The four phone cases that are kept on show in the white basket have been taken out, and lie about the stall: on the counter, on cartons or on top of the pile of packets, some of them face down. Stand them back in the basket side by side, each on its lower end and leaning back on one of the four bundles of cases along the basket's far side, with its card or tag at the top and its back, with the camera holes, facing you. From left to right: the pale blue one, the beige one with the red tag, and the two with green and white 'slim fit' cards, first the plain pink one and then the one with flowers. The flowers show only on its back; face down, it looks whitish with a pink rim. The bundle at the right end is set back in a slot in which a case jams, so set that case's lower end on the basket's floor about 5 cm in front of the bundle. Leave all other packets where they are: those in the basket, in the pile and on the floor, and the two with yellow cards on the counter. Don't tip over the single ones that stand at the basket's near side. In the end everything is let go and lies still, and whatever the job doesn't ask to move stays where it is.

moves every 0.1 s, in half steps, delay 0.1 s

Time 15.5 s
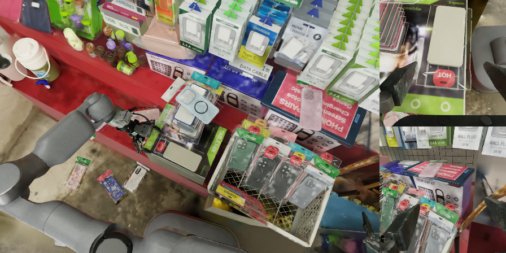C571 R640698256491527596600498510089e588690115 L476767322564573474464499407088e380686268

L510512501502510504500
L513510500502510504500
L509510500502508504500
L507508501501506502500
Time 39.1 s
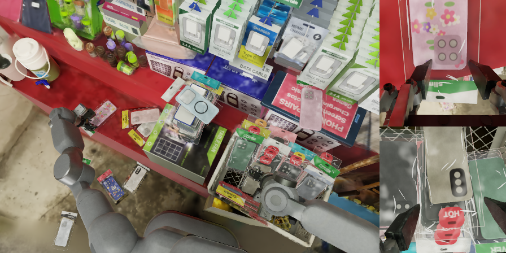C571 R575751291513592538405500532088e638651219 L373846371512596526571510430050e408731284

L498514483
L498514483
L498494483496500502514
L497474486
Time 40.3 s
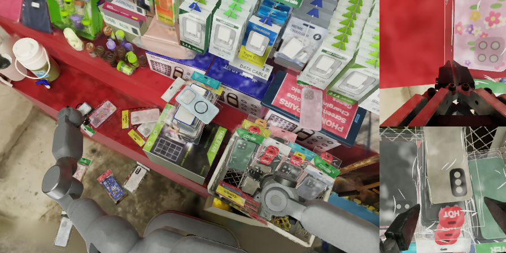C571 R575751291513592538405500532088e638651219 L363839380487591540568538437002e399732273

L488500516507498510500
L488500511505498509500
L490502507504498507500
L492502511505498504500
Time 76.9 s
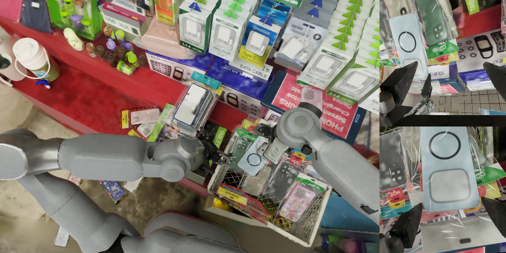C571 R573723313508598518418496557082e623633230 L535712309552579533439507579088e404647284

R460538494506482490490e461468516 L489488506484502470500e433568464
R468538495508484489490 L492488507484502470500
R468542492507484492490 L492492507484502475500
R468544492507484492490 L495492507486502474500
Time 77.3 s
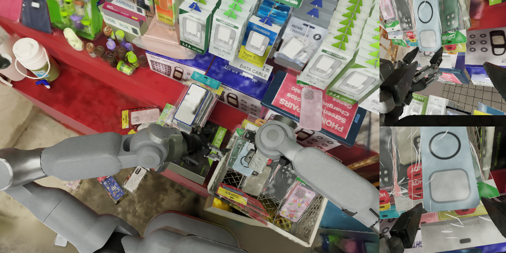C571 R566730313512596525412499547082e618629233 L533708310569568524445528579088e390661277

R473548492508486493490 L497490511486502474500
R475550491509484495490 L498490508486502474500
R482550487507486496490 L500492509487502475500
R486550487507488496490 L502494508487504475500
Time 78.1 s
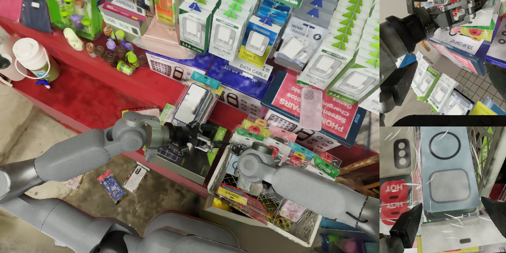C571 R559747311512592538406499533082e616632240 L534702312592539508468559574088e382676269

R496530493 L510498510486504474500
R497528495 L511500508486506474500e508498514
R499524494 L515500508486508474500
R499520494 L517504507487508475500
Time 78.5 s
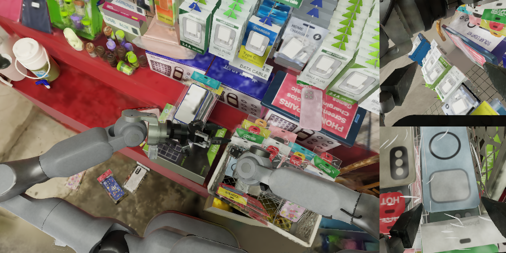C571 R558753310512592537406499533082e616634243 L537699313599517500488572568088e383678271

R498518496 L517504507487506475500
R498514496 L515506506487506480500
R498510496 L512508505491506487500
R499510498 L512506505492504489500
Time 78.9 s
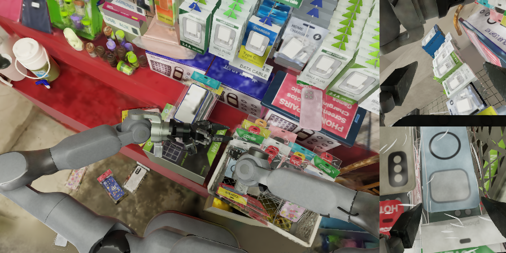C571 R558755309512592537406499533082e615635244 L540698313600503495501577564088e386678276

R499510498 L511502503493504488500
R499510498 L510504501494504489500
R499510498 L511504503492504489500
R499510498 L511504503492504489500
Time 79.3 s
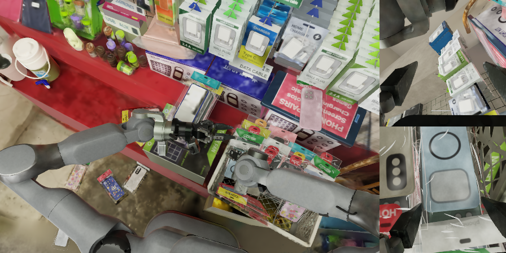C571 R558757309512592537406499533082e615635245 L542697314599492491512579560088e389679281

R499506498 L506508503494502494500
R499504498 L502506504
L501504502
hold
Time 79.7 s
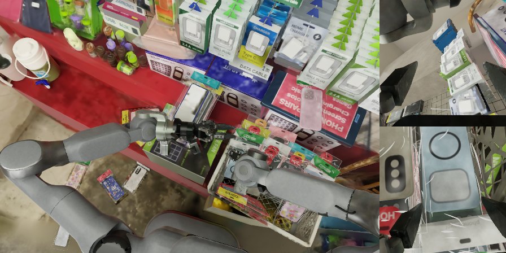C571 R558757309512592537406499533082e615636246 L543698314599489490515580558088e391680283

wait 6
R500500500500500500514
R500500500500500500507
R500500500500500500506
hold
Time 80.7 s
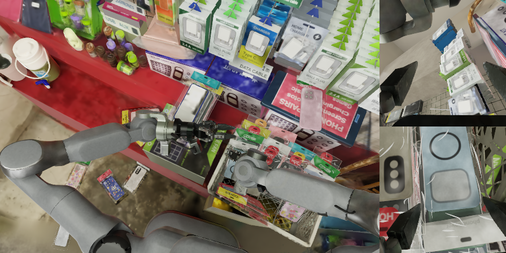C571 R558757309512592537405499533087e615636246 L543698314599489490515580558088e391680284

hold
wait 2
R500484500
R500468500
R499448503
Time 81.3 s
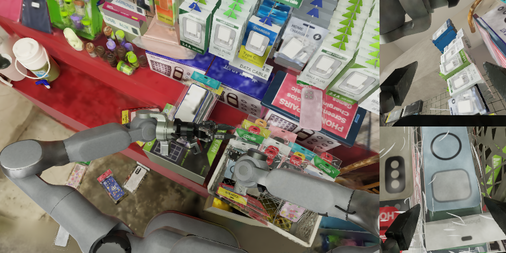C571 R558755308512592536405500533088e615634244 L543698314599489490515580558088e391680284

R497438504
R504430507
R512426509504498498500
R525426512
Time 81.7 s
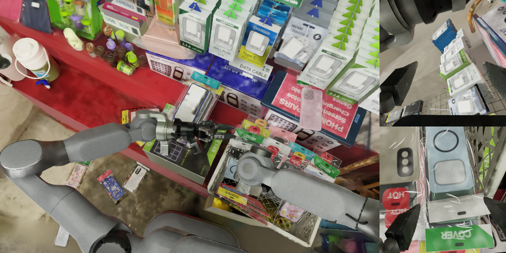C571 R559745308512592536405500532088e617631238 L543698314599489490515580558088e391680284

R533430511506498499500
R542436514509498500500e538508441
R546442514509498500500e539514442
R548448513509498500500
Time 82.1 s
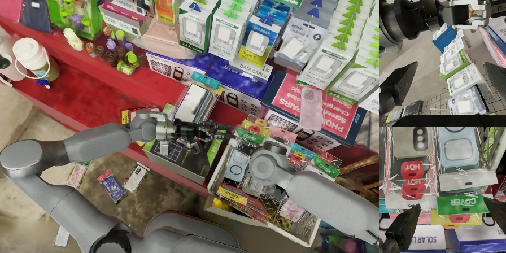C571 R566733310513591540405501530088e622630228 L543698314599489490515580558088e391680284

R554450516511498499500
R557456517511500499500
R560458518511500499500
R561460520512498498500
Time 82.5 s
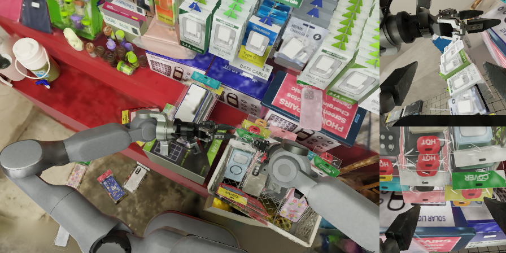C571 R576724313513588546404500528088e629634217 L543698314599489490515580558088e391680284

R560464522515498499500
R558468523515498499500
R561472524515498499500
R560474527517496498500
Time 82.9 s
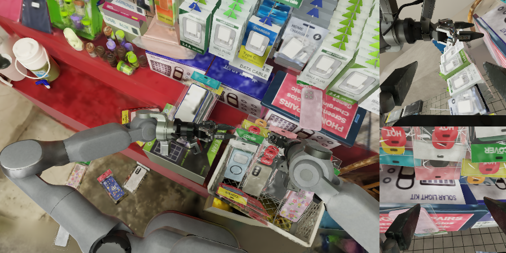C571 R588717318514582556403500525088e635640207 L543698314599489490515580558088e391680284

R560476527519496497500
R555480527519496497500
R551486527518498499500
R545490524515498499500
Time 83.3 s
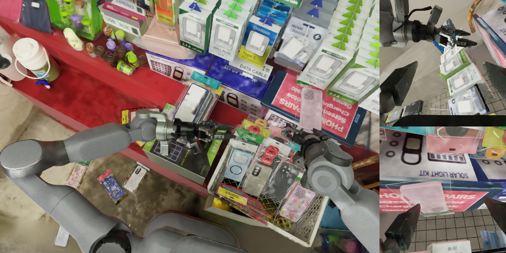C571 R600711324515573567402500521088e640649200 L543698314599489490515580558088e391680284

R540494519515498499500
R524498510509498500500e512530484
R517502507505500502500
R518498513508498498500
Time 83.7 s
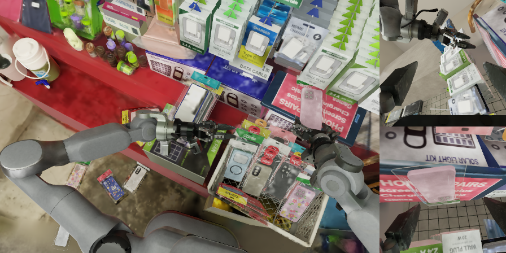C571 R606710328515566574402500520088e643656195 L543698314599489490515580558088e391680284

R516498509506498499500
R515500506504500500500
R515498508506500499500
R515498506
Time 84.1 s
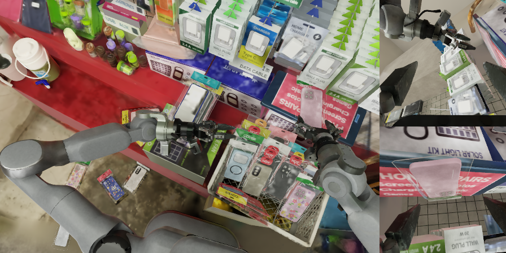C571 R609709330514562577402500518088e644659194 L543698314599489490515580558088e391680284

R512500505503500501500
R513498507504500500500
R512500505504500500500
R512500505504500500500
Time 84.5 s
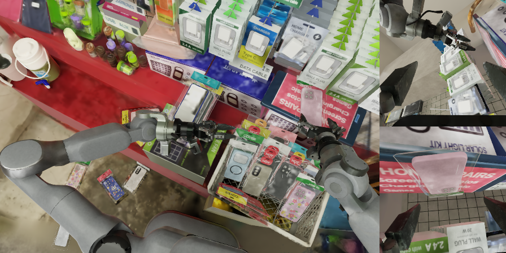C571 R611709332514559579402500517088e644661193 L543698314599489490515580558088e391680284

R512500505504500500500
R508502502
R504502500
hold
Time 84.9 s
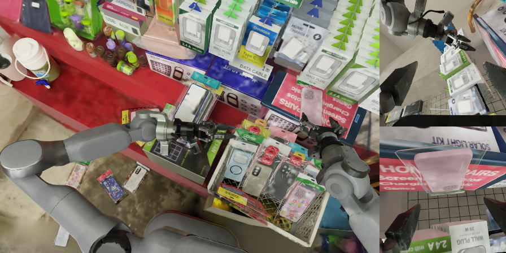C571 R612709332514558581401500517088e645662192 L543698314599489490515580558088e391680284

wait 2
R510522510
R517540518500504500500
R514538513
R504532512
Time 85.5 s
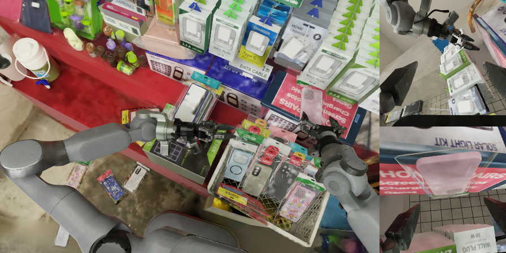C571 R615714335515557580402500519088e645662194 L543698314599489490515580558088e391680284

R503528514
R502524508
R502518508
R501516511
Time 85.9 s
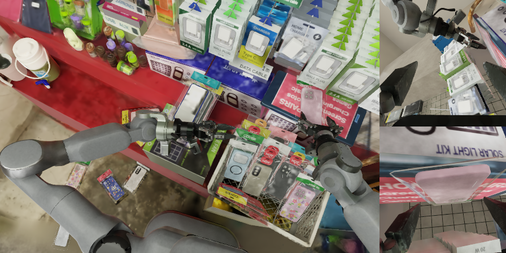C571 R615717337516557580402500519088e645662196 L543698314599489490515580558088e391680284

R501514506
R499510503
R500506504
R501510506
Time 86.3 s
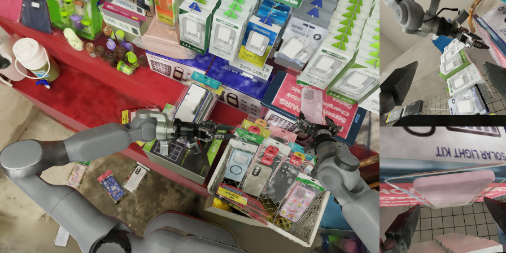C571 R615720338516557580402500519088e645661198 L543698314599489490515580558088e391680284

R501512506
R500512504
R500510504
R500508504
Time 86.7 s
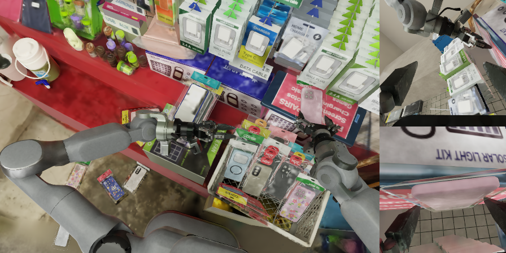C571 R615722339516557580402500519088e645661199 L543698314599489490515580558088e391680284

R500506504
R499504503500500500460
R498500501500500500460
R500500500500500500460
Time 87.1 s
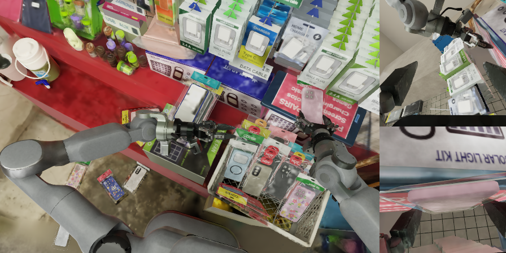C571 R616723340516557580402500519082e645661200 L543698314599489490515580558088e391680284

R500500500500500500460
R500500500500500500460
hold
R497482495
R493466488
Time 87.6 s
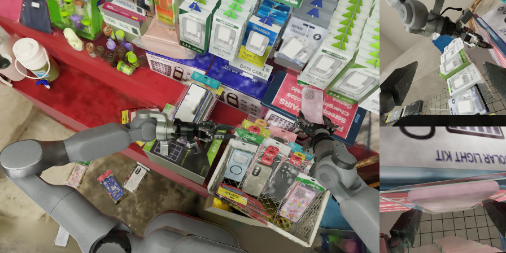C571 R616722339516558580402500519082e645661199 L543698314599489490515580558088e391680284

R482456483502490504490
R469454480503478505490
R460464472503478510490
R450474466503480514490
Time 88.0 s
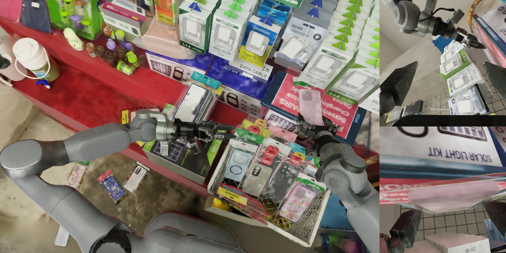C571 R611716335506559581401497510082e645664193 L543698314599489490515580558088e391680284

R442482463503480514490
R443486465504482516490
R440490464503482519490
R443492462502484520490
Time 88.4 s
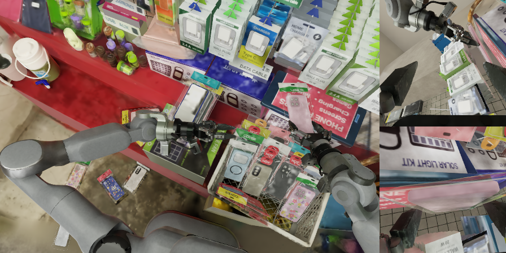C571 R599714328488557581401486496082e646673184 L543698314599489490515580558088e391680284

R443490462502484521490
R442490463503484523490
R443492462504484525490
R443494462504484528490
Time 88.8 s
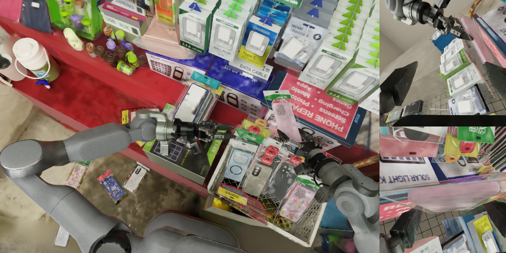C571 R587713320469553579406470484082e646683178 L543698314599489490515580558088e391680284

R448496462505484531490
R451498460505484534490
R458500464504484532490
R463498470503486530490
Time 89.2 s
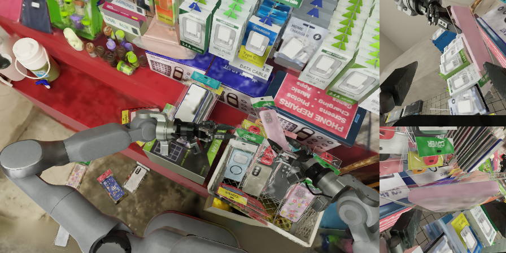C571 R576712313449541576418451471082e643693170 L543698314599489490515580558088e391680284

R472498474503488530490
R477496478505490531490
R482498480505490529490e492504481
R482498480505490529490e495492487
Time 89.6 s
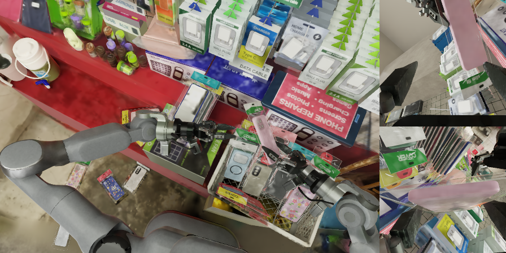C571 R568710306433523570436434460082e641699166 L543698314599489490515580558088e391680284

R487500484504490528490
R487500484504490528490
R490502485505490527490
R489502483505490527490
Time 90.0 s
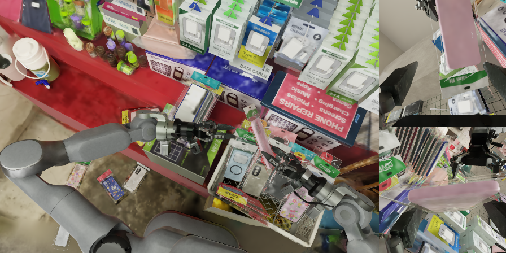C571 R565708303424505565454425452082e641697165 L543698314599489490515580558088e391680284

R491502487504490528490
R492502489503492523490
R494508494500494513490
R494504494500494513490
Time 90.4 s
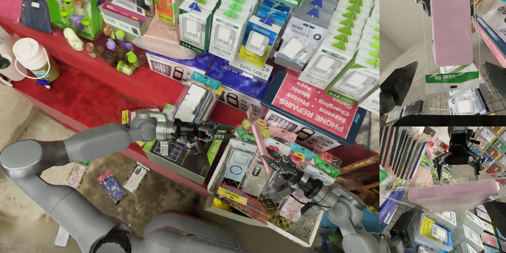C571 R563707300421491561468421447082e643693169 L543698314599489490515580558088e391680284

R493498492504494516490
R494504494502496512490
R494506494502496512490
R495500491504494516490
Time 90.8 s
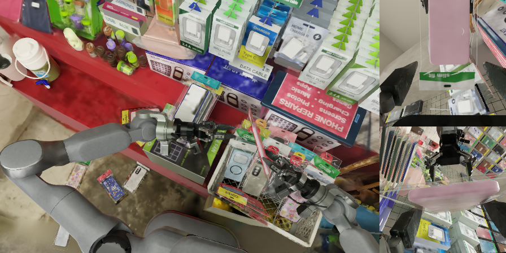C571 R562706299421479557480420443082e645686175 L543698314599489490515580558088e391680284

R494508494500496509490
R497512499
hold
hold
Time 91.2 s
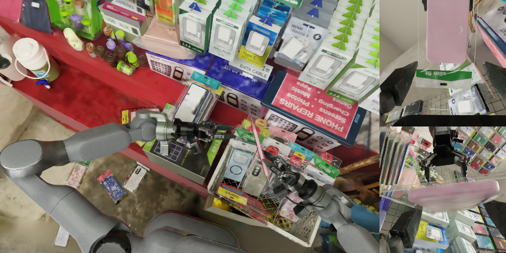C571 R562707298421476556484420443082e646681180 L543698314599489490515580558088e392679284

hold
L520492498503500501500
L539484497
L529484495
L523488497
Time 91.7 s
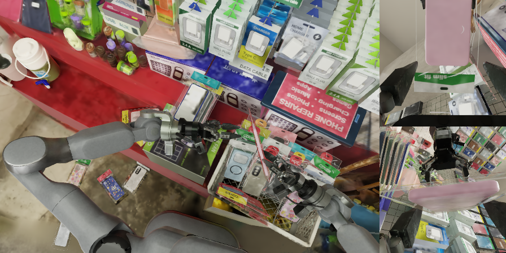C571 R562707298421476556484420443082e646681180 L547697314599489490514580558088e394679287

L528490501
L522492499
L517494502
L516496505
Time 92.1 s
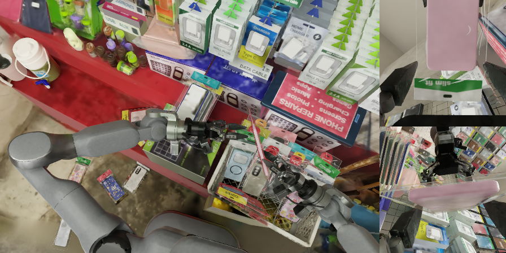C571 R562707298421476556484420443082e646681180 L552695314599489490514580558088e397678290

L512496501
L508496502
L508496502
L512496501
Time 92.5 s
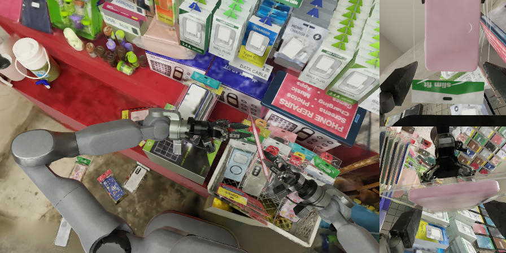C571 R562707298421476556484420443082e646681180 L554695314599489490515580558088e398677291

L513498502
L513498502
L511498503
L510498501
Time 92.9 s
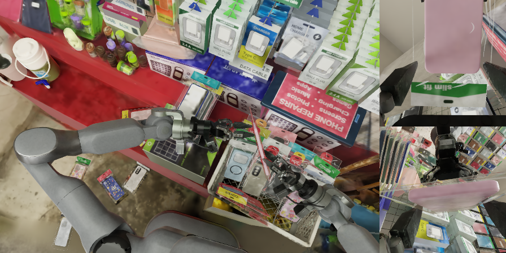C571 R562707299421475556484420443082e646681180 L556694314599489490514580558088e400677293

R496500497 L507498501
L504498500500502500460
L502500499500502500460
L501498497500500500460
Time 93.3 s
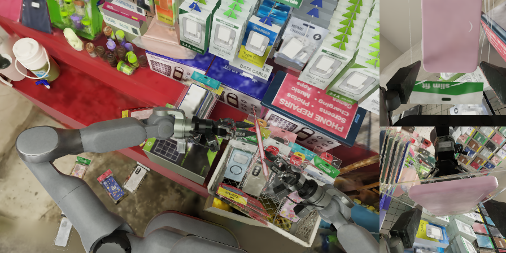C571 R562707299421476556484419443082e646681180 L557694314599489490515580558071e401677294

R499496498 L500504500501500502460
R499492498 L499506503499500503460
L498498501500500500462
L500498500500500500477
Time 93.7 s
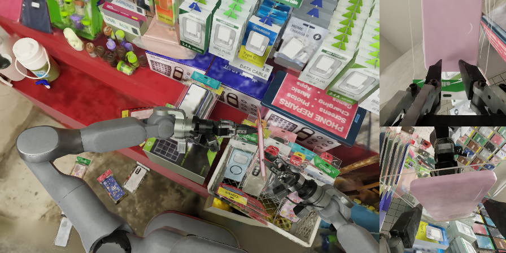C571 R561707298421476556485420443082e646681180 L557694314599490490514580558009e401677294

L499498498500500500491
hold
hold
L500500500500500500540
L500500500500500500540
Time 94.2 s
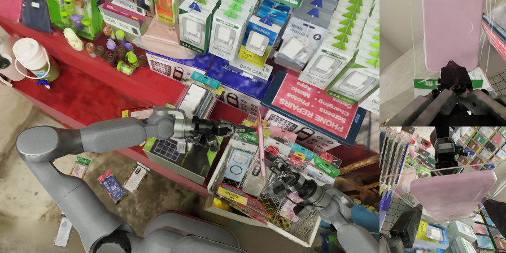C571 R562707298421476556484420443082e646681180 L557694314599490490515580558003e401677294

L500500500500500500540
L500500500500500500540
L500500500500500500540
L500500500500500500539
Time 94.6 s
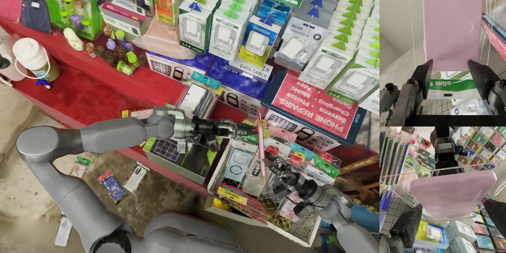C571 R562707298421476556484420443082e646681180 L557694314599490490515580558056e401677294

L500500500500500500525
L500500500500500500512
hold
hold
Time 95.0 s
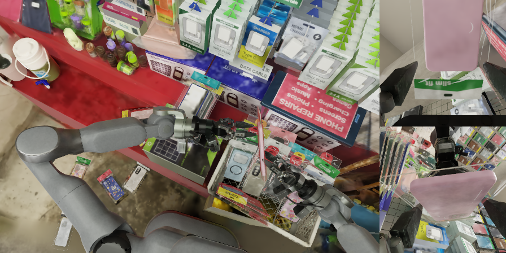C571 R562707298421476556484420443082e646681180 L557694314599490490515580558088e401677294

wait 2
L496500500
L490502499
L476506497
L463510495
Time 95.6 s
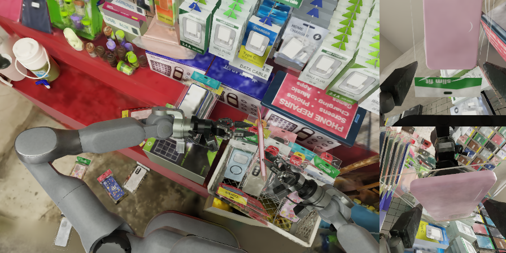C571 R562707298421476556484420443082e646681180 L556694314599490490514580558088e400677293

L460510497
L467508497
L473506496
L485504497
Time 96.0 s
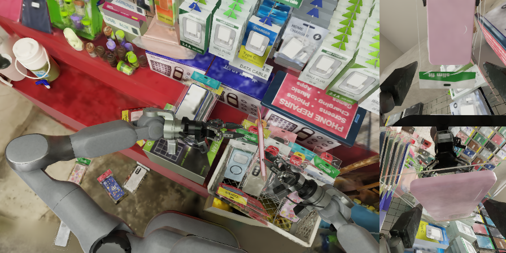C571 R562707298421476556484420443082e646681180 L548696314599490490514580558088e395678288

L487504498
L487504498
L486504499
L489504497
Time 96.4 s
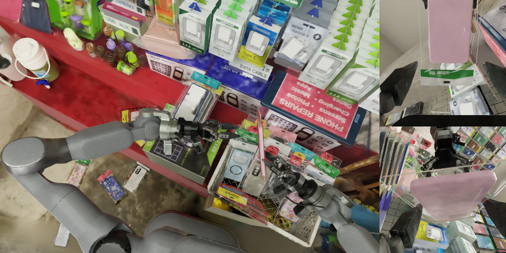C571 R562707298421476556484420443082e646681180 L545697314599490490514580558088e392679285

L489504497
L489504497
L488504499
L495502498
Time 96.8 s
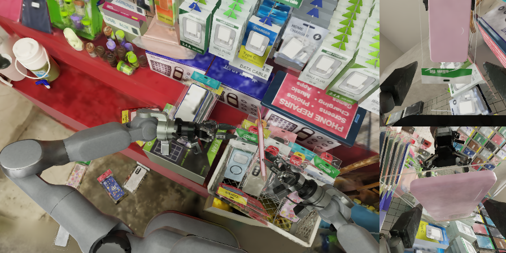C571 R562707298421476556484420443082e646681180 L543697314599490490514580558088e392679284

hold
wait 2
L529494498501512506500
L552490499502520512500
L555482509504518512500
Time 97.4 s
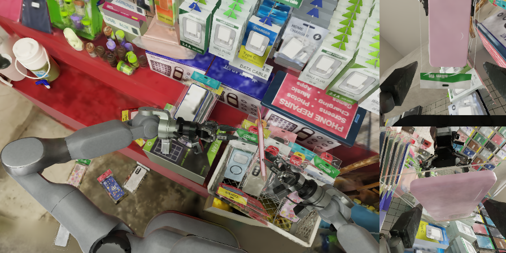C571 R562707298421476556484420443082e646681180 L546698312598493484515581557088e394678286

L542486514503508505500
L535490511
L521494505
L517496502
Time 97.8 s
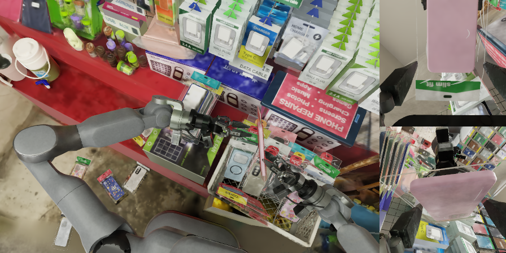C571 R562707298421476556484420443082e646681180 L555695313597497478516580557088e402674294

L519496506
L514496504
L509498504
L509498504
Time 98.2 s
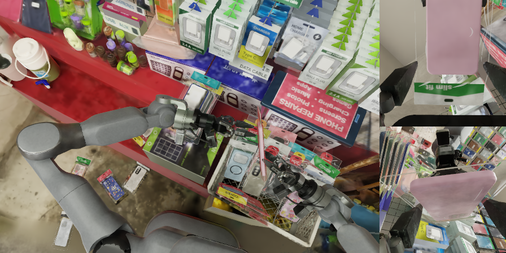C571 R562707298421476556484420443082e646681180 L557694313597497478516580557088e404674296

L513498502
L514498504
L514498504
L512496505
